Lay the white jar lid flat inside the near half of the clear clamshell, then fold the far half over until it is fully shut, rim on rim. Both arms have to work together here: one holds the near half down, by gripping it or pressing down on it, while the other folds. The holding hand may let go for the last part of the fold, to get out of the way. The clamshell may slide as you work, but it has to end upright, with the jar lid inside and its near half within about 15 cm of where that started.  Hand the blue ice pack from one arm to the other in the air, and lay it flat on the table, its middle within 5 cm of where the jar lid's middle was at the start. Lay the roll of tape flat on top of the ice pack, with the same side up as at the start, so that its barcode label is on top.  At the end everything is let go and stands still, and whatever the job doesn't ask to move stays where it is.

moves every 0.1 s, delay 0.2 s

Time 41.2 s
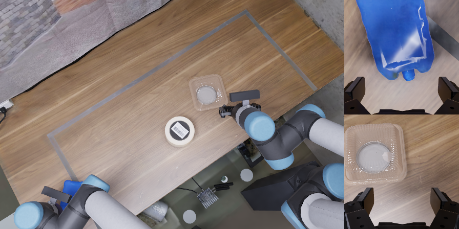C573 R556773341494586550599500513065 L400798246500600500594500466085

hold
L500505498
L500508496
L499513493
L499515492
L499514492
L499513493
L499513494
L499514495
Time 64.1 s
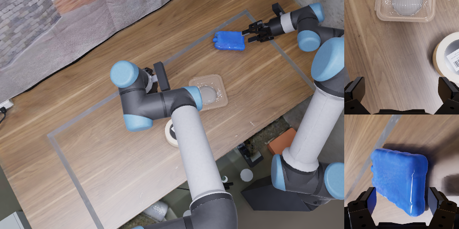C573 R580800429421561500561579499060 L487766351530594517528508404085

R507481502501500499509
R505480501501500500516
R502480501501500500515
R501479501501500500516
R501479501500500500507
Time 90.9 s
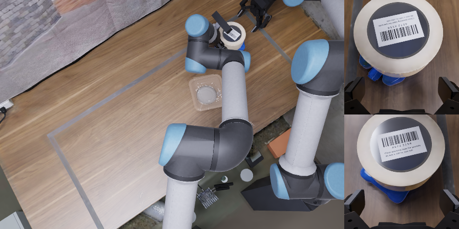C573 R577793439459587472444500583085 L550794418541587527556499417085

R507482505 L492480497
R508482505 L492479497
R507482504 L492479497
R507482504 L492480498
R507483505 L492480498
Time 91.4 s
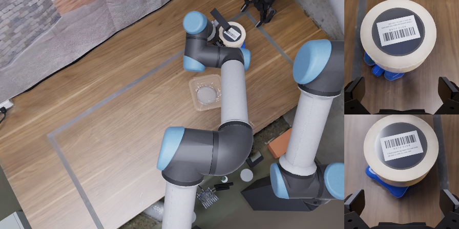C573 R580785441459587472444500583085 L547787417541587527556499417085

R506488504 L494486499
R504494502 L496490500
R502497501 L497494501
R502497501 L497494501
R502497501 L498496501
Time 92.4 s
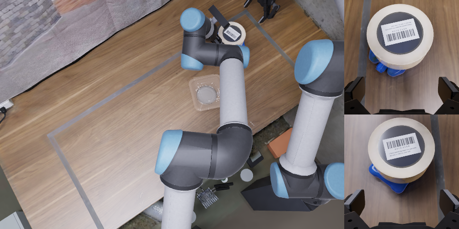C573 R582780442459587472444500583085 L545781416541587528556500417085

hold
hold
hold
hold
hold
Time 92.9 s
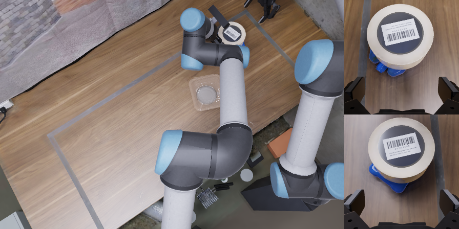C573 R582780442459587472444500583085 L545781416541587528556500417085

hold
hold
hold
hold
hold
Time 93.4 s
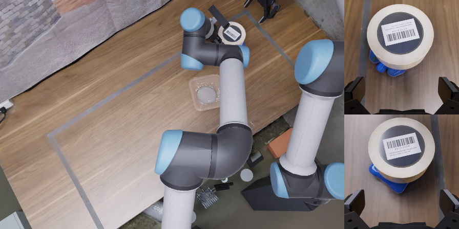C573 R582780442459587472444500583085 L545781416541587528556500417085

done
